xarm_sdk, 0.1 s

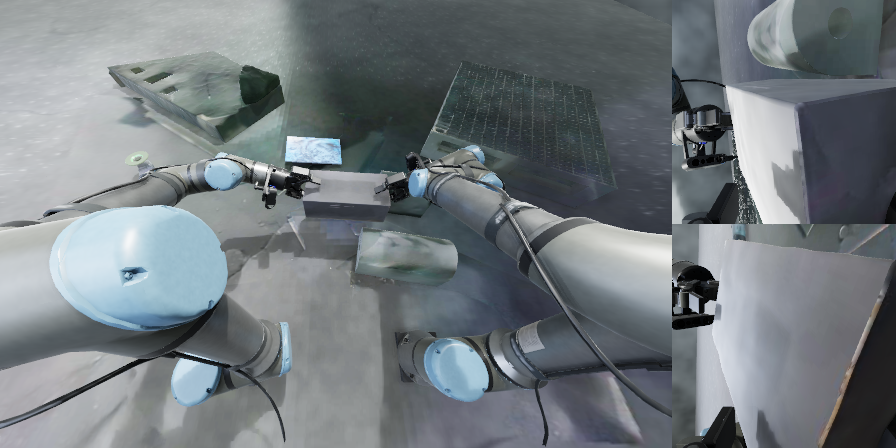R 495 -171 231, -14 88 -45, 16 -43 -89, 88. L 527 45 232, -5 -93 -36, 6 35 -93, 88. Camera 92 -11 775, 47 -2 -88, -1 -100 1
right.set_servo_cartesian([495.0, -171.2, 231.4, -117.1, -4.4, 11.3])
right.set_gripper_position(850)
left.set_servo_cartesian([527.3, 44.8, 232.3, -110.9, 2.1, 175.8])
left.set_gripper_position(850)

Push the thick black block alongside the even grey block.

right.set_servo_cartesian([490.4, -190.3, 235.4, -117.4, -5.4, 10.3])
left.set_servo_cartesian([528.8, 22.9, 238.5, -110.5, 3.3, 174.9])
left.set_gripper_position(848)
